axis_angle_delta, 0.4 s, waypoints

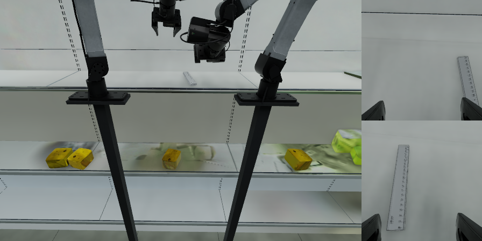R 133 -92 114, 83 13 -54, 16 -99 0, 67. L 221 73 207, 65 14 -75, 12 -99 -8, 68. Camera -614 -1 255, 87 1 -50, 1 -100 0

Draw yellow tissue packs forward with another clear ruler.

done
